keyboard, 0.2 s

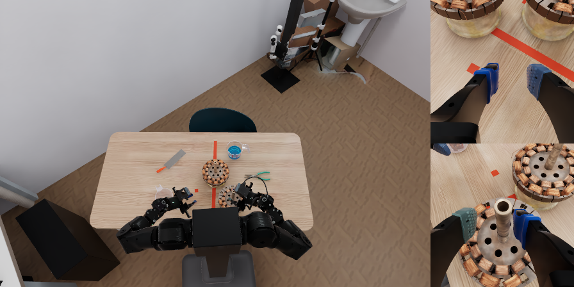R 54 1198 379, -73 57 38, 48 2 88, 40. L -142 1250 379, 68 61 41, 52 -1 -86, 30. Camera 1370, -2 88 48, 100 2 0

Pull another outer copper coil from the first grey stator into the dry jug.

R> a1 r1 q7 j1 x8 L> d28 s3 e4
